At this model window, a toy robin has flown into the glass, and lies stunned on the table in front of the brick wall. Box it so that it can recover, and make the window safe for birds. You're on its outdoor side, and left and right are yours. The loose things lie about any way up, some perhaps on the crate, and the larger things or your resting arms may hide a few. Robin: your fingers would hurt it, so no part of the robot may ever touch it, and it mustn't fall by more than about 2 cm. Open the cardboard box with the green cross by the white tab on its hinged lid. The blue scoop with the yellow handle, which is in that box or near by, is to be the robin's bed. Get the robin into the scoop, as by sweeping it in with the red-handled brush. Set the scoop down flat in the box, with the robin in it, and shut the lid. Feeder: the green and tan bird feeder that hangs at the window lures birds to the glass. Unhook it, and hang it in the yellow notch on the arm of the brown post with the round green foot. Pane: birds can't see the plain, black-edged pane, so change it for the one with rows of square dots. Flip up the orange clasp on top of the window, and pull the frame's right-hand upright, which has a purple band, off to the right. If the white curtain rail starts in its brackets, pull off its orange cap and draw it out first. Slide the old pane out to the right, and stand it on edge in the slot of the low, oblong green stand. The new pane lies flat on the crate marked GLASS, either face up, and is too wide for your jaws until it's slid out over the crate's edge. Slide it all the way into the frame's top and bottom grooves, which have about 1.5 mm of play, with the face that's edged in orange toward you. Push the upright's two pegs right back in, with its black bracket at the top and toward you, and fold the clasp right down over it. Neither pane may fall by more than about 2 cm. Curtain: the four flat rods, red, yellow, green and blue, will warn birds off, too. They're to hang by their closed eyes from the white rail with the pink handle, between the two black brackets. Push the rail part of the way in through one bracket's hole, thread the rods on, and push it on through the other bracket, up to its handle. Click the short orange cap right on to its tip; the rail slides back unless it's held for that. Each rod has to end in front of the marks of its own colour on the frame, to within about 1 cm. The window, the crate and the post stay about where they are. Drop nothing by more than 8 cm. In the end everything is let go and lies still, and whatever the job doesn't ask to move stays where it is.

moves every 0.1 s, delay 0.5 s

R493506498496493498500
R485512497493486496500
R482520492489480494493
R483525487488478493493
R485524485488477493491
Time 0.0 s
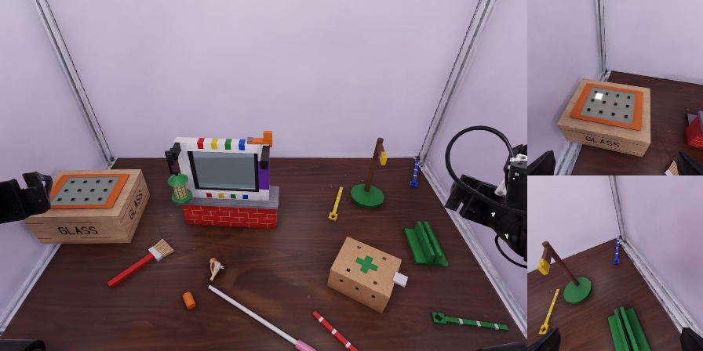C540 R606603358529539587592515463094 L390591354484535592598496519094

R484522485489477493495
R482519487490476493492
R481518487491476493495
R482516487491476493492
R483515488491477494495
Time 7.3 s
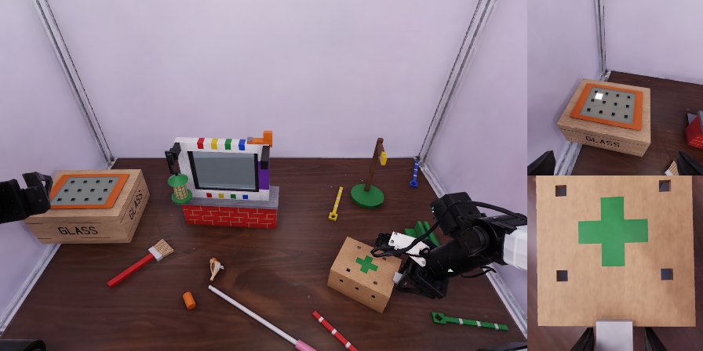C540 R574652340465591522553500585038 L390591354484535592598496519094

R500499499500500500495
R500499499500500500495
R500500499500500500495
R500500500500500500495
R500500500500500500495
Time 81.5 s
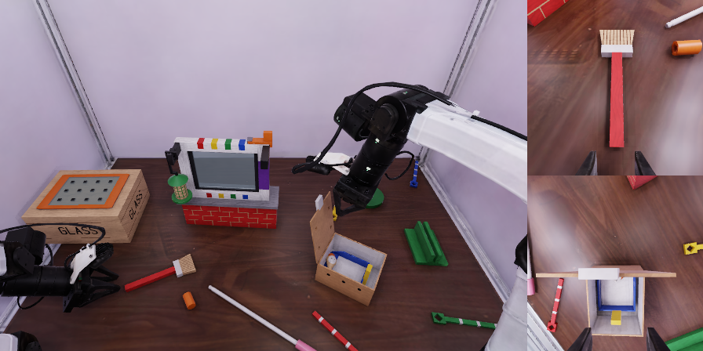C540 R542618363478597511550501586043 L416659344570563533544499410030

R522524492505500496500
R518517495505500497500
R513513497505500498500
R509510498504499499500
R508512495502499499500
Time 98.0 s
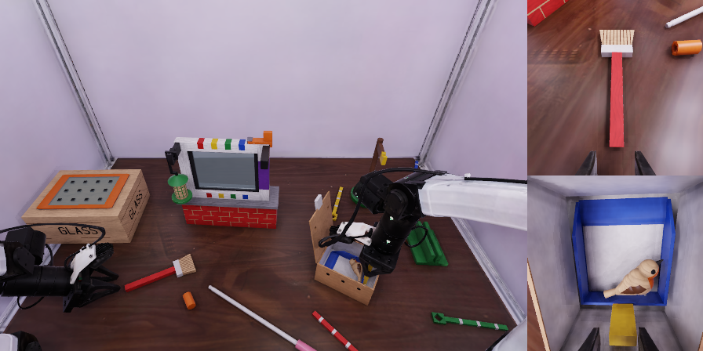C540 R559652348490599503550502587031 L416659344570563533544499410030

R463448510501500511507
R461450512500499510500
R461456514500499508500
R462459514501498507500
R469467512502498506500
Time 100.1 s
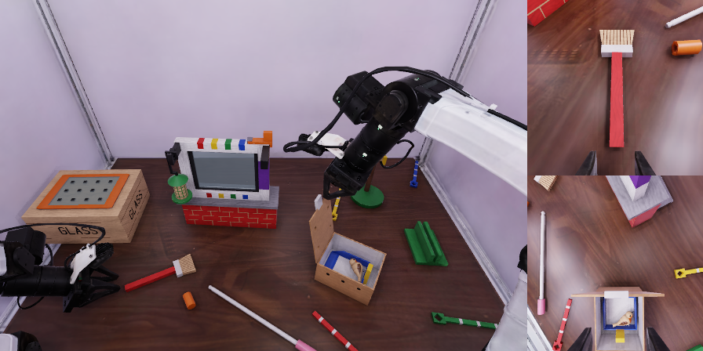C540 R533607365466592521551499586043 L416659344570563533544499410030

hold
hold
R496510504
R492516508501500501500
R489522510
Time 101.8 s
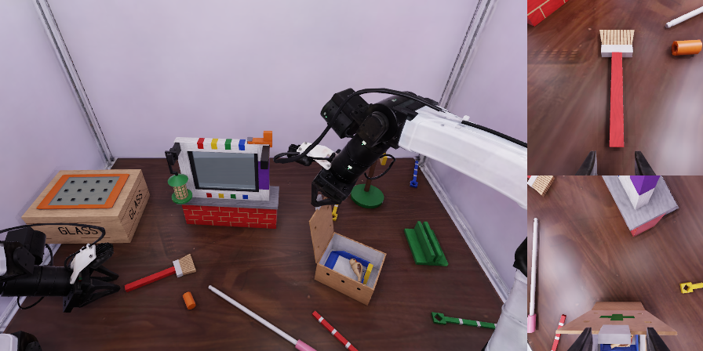C540 R528615368464591522550499587043 L416659344570563533544499410030

R503506500
R503506500
R503506500
R502505500
R502503501
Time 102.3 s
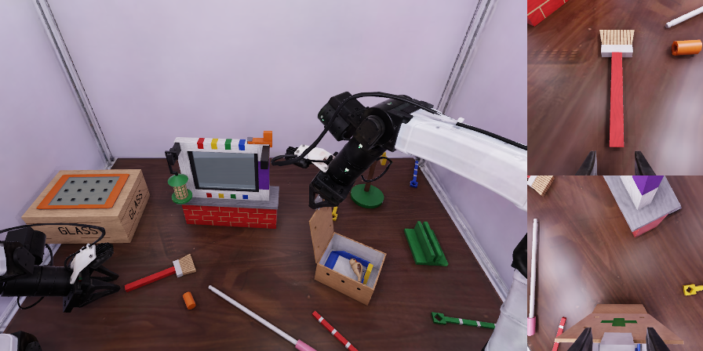C540 R528617368464591521550500586043 L416659344570563533544499410030

R502502501500500499495
R502501501500500499495
R502501501500500499495
R501500501500500499495
R501500500501500499495
R501499500501500499495
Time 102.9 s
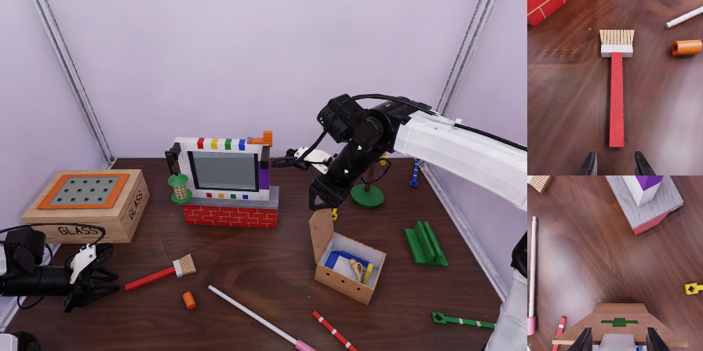C540 R528618368465591520550500586042 L416659344570563533544499410030

R502499501501500500495
R501498500501500500495
R501498500500500500495
R500498499500500500495
R501498500500500500495
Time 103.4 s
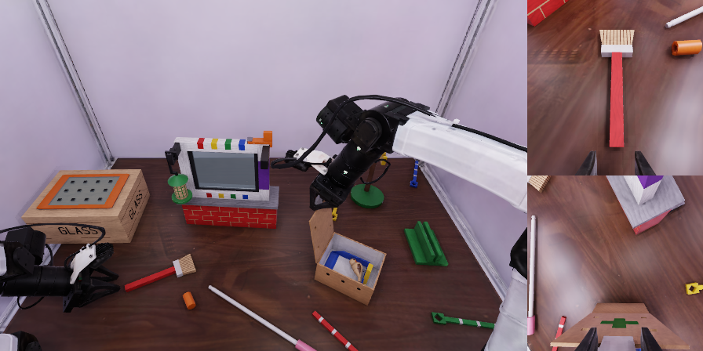C540 R528619368466592520550500586034 L416659344570563533544499410030

R500498500500500500495
R501498500500500500495
R500498499500500500495
R500498499500500500495
R500498499500500500495
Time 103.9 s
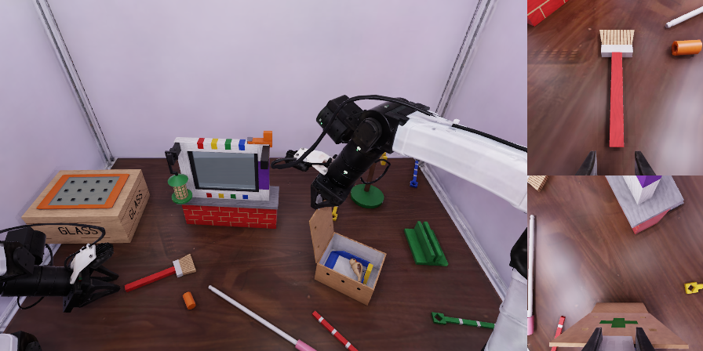C540 R528619368466592520551500586026 L416659344570563533544499410030

R501499500500500500509
hold
hold
hold
hold
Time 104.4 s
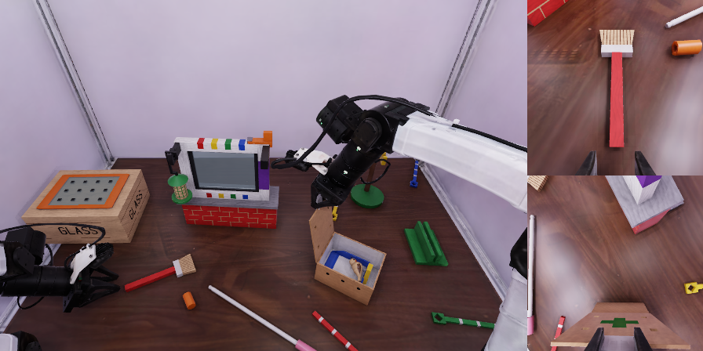C540 R528619368466592520551500586024 L416659344570563533544499410030

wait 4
R500499499500500500514
R500499499500500500508
R499496500
R499494501
R499494502
R498496502
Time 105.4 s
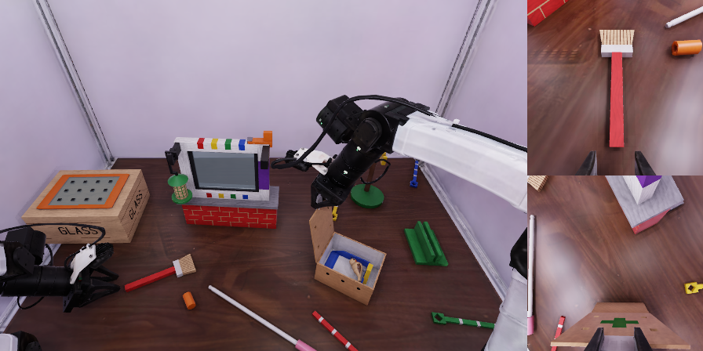C540 R528619368466592520551500586026 L416659344570563533544499410030

R499499502
R498500502
R498500502501500501495
R498500502501500501495
R498500503501500501495
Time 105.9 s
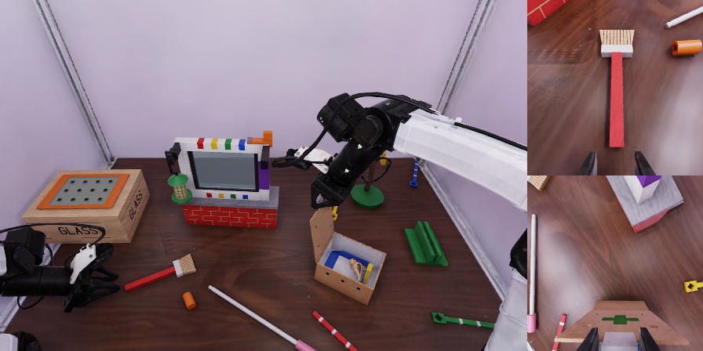C540 R528617367466592520551500586033 L416659344570563533544499410030

R498500502501500501495
R498500502501500501495
R498499502501500501495
R498500502501500501495
R498500502501500501495
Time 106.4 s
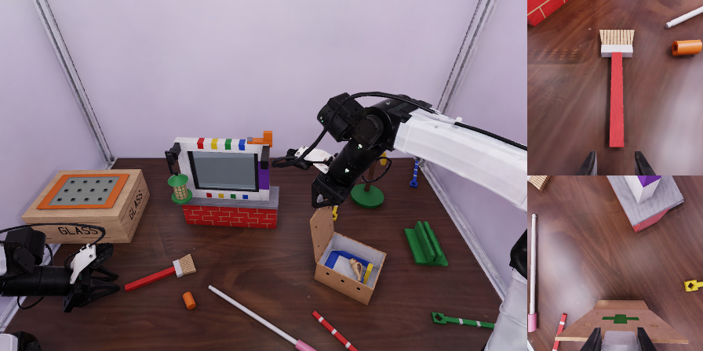C540 R528617367466592520551500586028 L416659344570563533544499410030

R498500502501500501495
R498500502501500501509
R498500502
R499500502
R499500502
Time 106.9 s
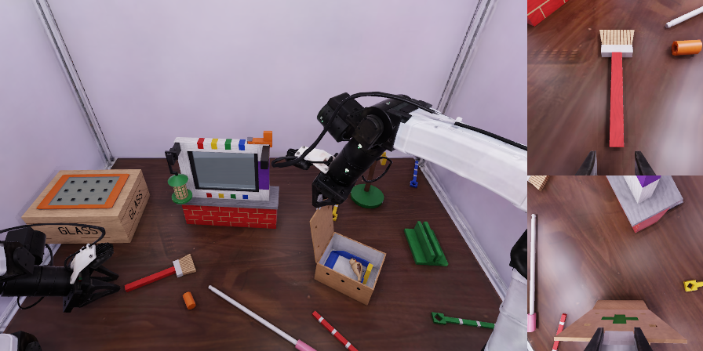C540 R528617367466592520551500586024 L416659344570563533544499410030

hold
hold
hold
hold
R503500499
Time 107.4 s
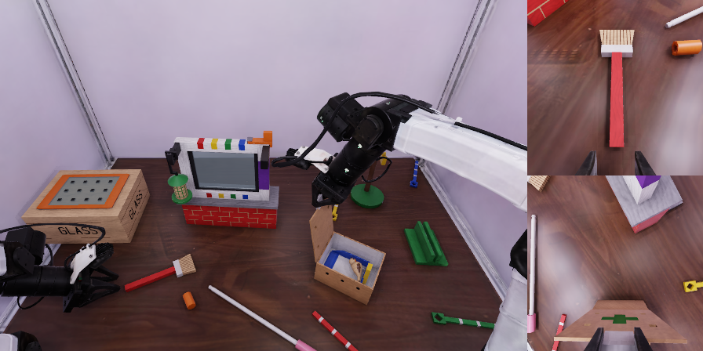C540 R528617368466592520551500586024 L416659344570563533544499410030

R506500499501500500500
R509500499502500500500
R511499498502499500500
R511500498
R512500497
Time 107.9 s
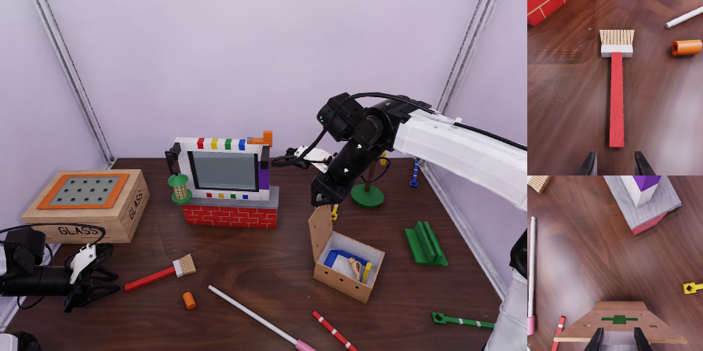C540 R528617368465591521551499586024 L416659344570563533544499410030

R514500495
R515500495
R517500493500499498500
R518500492
R519500492
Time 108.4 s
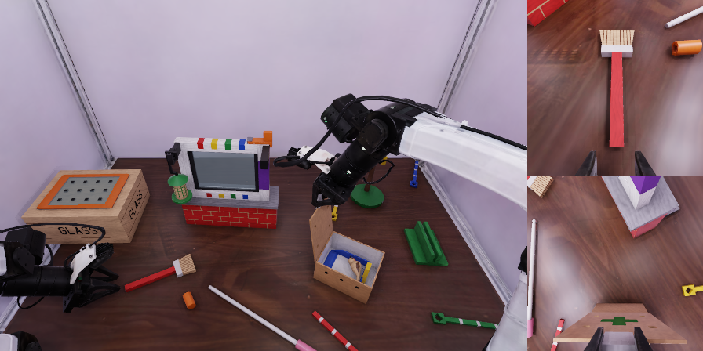C540 R528617368463590523551499586024 L416659344570563533544499410030

R519500491499499497500
R518500490499499497500
R518500490499499497500
R518501489499499496500
R518501489499499497500
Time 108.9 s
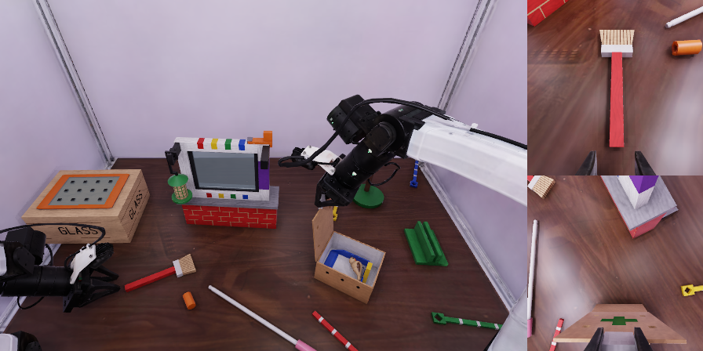C540 R530617367461589524551499586024 L416659344570563533544499410030

R517501489498499497500
R518501489498499497500
R518502489498499496500
R517502488498498496500
R518502487498498496500
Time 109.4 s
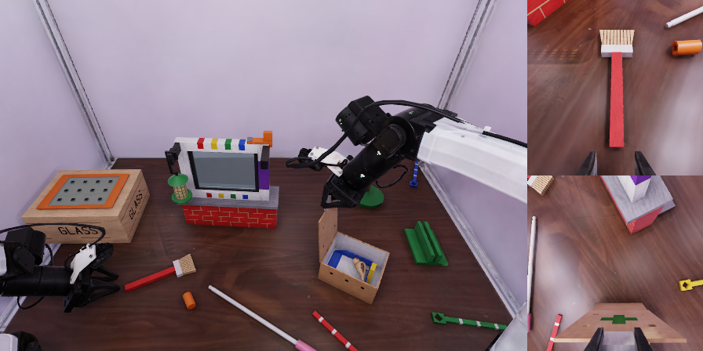C540 R533617366460588525551498586024 L416659344570563533544499410030

R518503487498499497500
R518503488498499497500
R518503487498499497500
R517504488497499496500
R516504488497499496500
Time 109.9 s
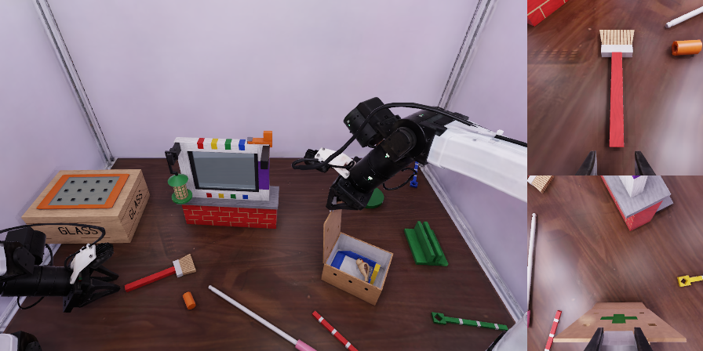C540 R536616365460588526551498586024 L416659344570563533544499410030

R517505488497499496500
R518505487497498496500
R518505486497498496500
R517506485496498496500
R516506484496498496500
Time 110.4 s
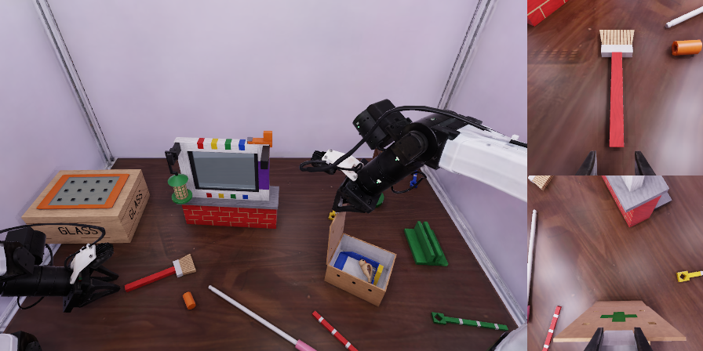C540 R539616363459587527551497586024 L416659344570563533544499410030

R515506485495499496500
R515507484495499496500
R515507483494500495500
R515507483494500495500
R514507485494500495500
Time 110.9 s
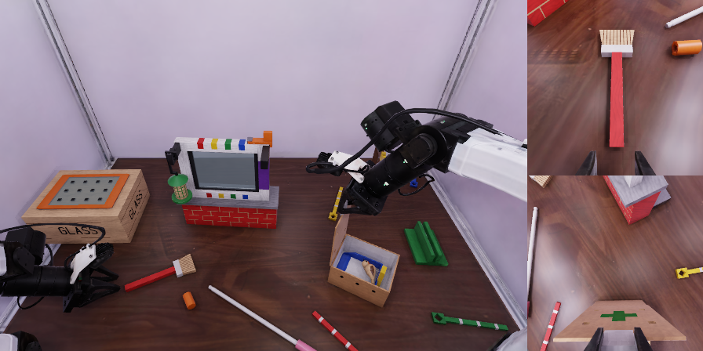C540 R541616362458586528550497586024 L416659344570563533544499410030

R513508486494500495500
R513508486493500495500
R512508486493500495500
R512508486494500495500
R511507487494499495500
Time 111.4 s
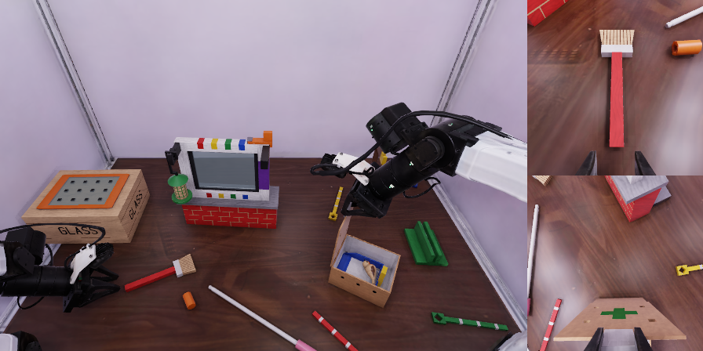C540 R542616360458586528550497586024 L416659344570563533544499410030

R510507488494499495500
R508507490495499496500
R506507491495500497500
R503506493496500498500
R502506495496500498500
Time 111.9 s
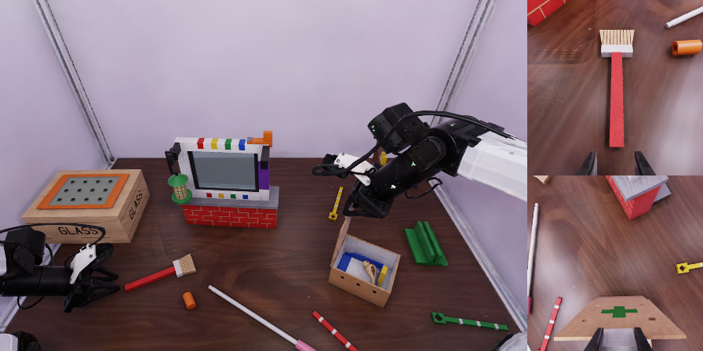C540 R543616359458587527551497586024 L416659344570563533544499410030

R501505496496500498500
R501505496497501499500
R500505496497501499500
R500505497497501499500
R500505497497501499500
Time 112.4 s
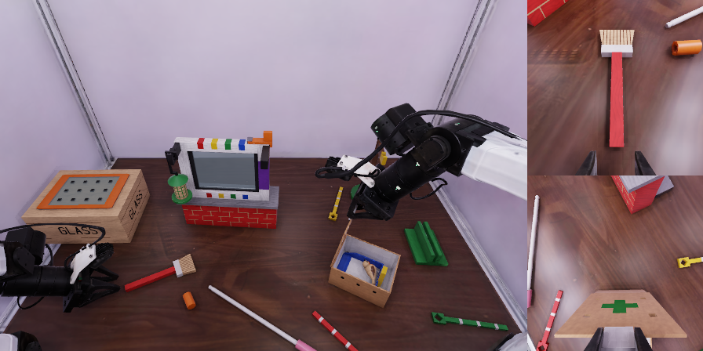C540 R545616358460588526550497587024 L416659344570563533544499410030

R500505497497501499500
R503505496497500499500
R505505494
R506505494497499500500
R507505492
R507506491
R505504492
R504504493
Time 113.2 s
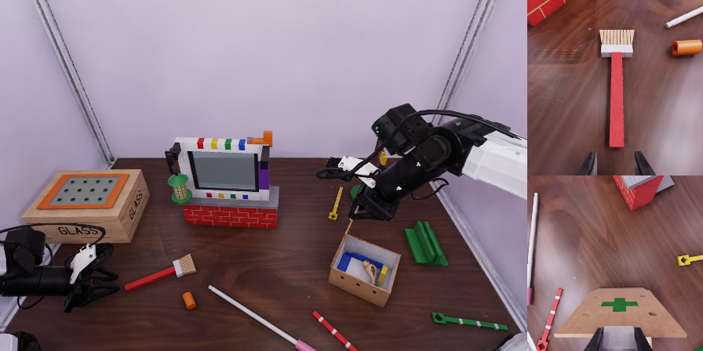C540 R546616358460588526550497587024 L416659344570563533544499410030

R504504493
R503504493
R503503493500499503500
R502502494500498503500
R502502494500498503500
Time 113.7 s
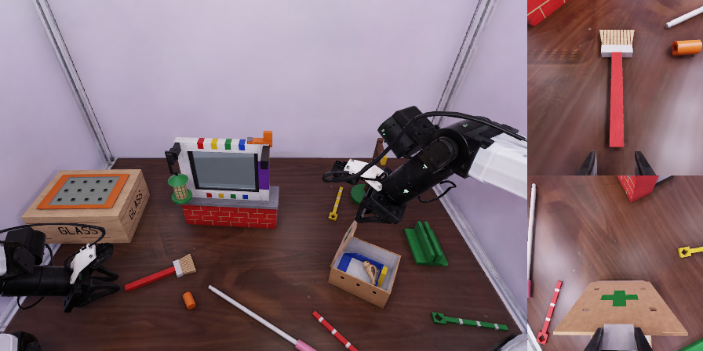C540 R549617356462589525550497587024 L416659344570563533544499410030

R501502495500498504500
R501502495500498504500
R501501495500498504500
R499500496501498504500
R499500496501498505500
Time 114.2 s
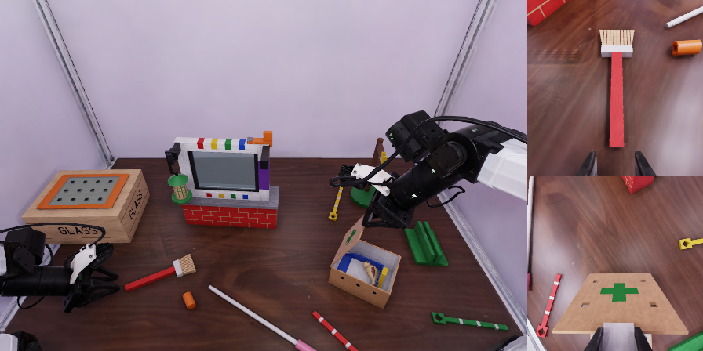C540 R552618354463590524551497586024 L416659344570563533544499410030

R499500497501498505500
R499500497501498505500
R498499498502497505500
R498499498502497505500
R499499498502497505500
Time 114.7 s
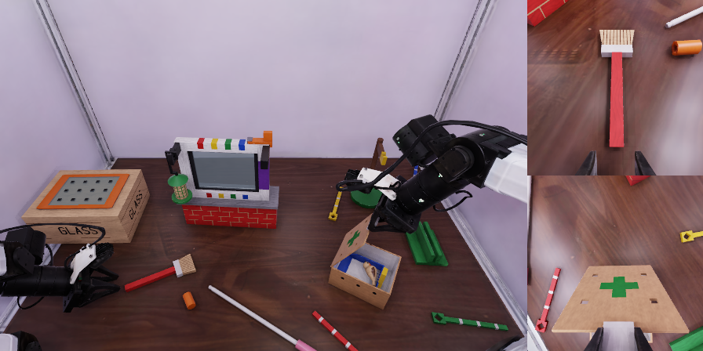C540 R555620352463590524551498586024 L416659344570563533544499410030

R499499498502497505500
R498498499502498505500
R498498499503498505500
R499499499503498505500
R498498500503498505500
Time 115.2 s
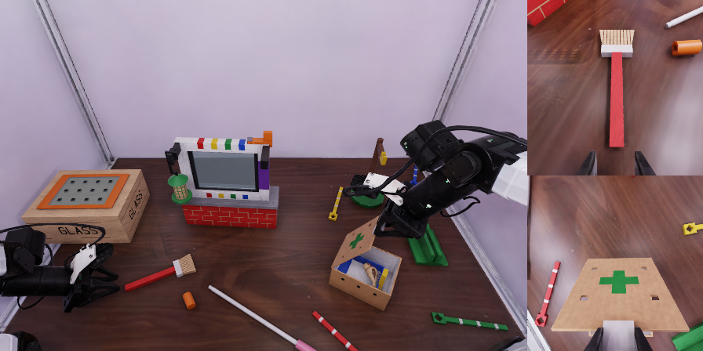C540 R558621350463590523551499586024 L416659344570563533544499410030

R499498500503497505500
R499499500503497505500
R499499500504497505500
R499499501503499505500
R499499502503500505500
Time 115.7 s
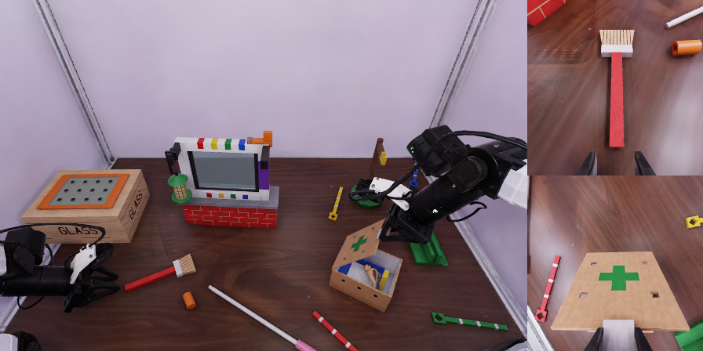C540 R561623348463590522551500586024 L416659344570563533544499410030

R499499502503500505500
R498498503503500505500
R496496504503500505500
R494495506503500505500
R494495506504500505500
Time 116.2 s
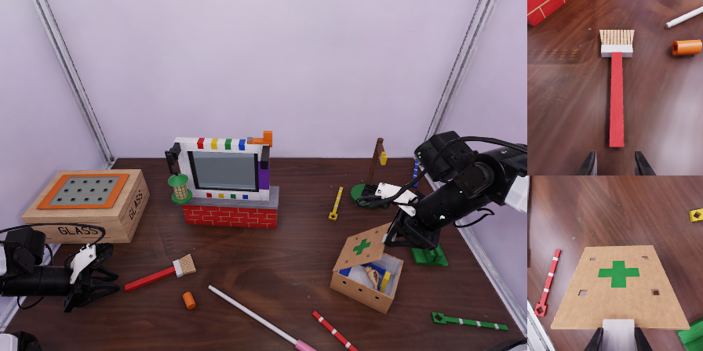C540 R563624347463590522550500587024 L416659344570563533544499410030

R494494506504500505500
R493494507504500505500
R493494507504500504500
R493494507504499504500
R493494507504499504500
R493494507504499504500
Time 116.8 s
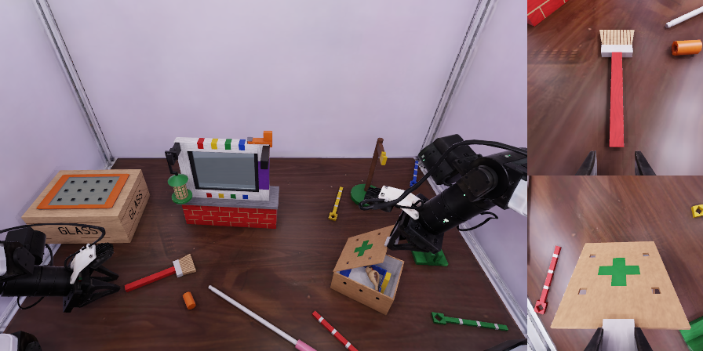C540 R564625346462590521550500586024 L416659344570563533544499410030

R494494507503499503500
R495495506503500503500
R497495506503500502500
R498496505
R499497504
R500498503
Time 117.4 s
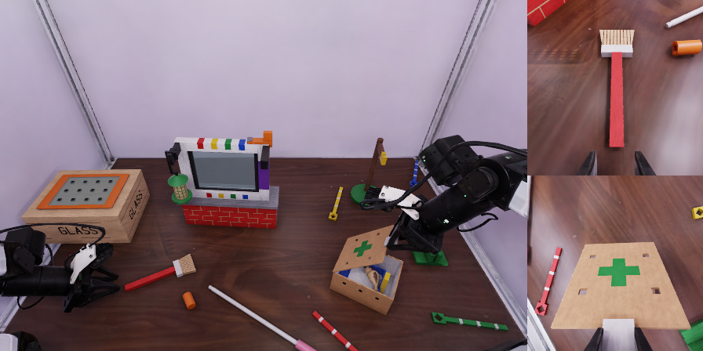C540 R563625346461589522550501587024 L416659344570563533544499410030

R501498502
R502499502
R502499501
R502499501
R502499501
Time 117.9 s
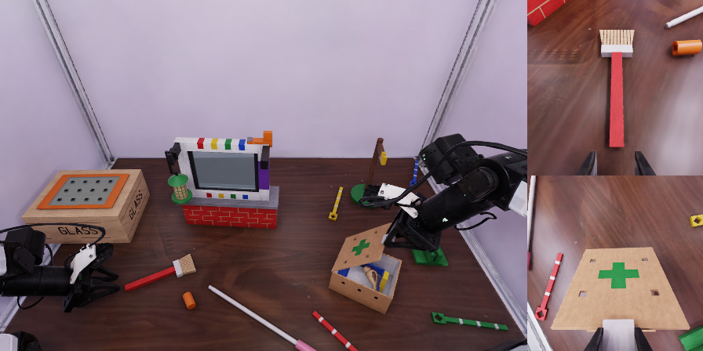C540 R562624347458588523550501587024 L416659344570563533544499410030

R502499501
R502499501
R502499501
hold
R503501500
R505503499501499500500
R506504498
R507507497
R507511494
R506513493500497499500
R507514493499497499500
R508514492499496498500
R508515492498496498500
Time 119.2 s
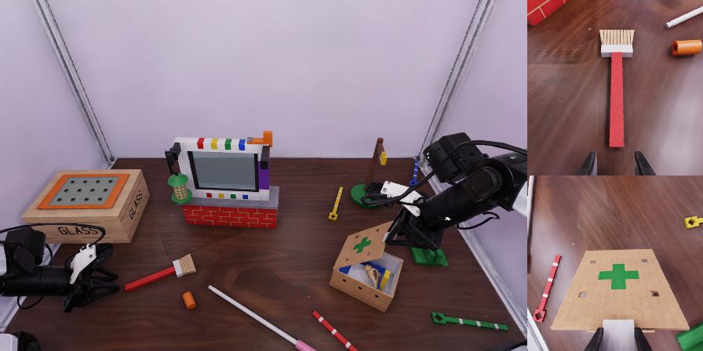C540 R563623348458587526551499586024 L416659344570563533544499410030

R508516491498496498500
R508517490498497498500
R509519490498497497500
R509520490497497497500
R510521490497497496500
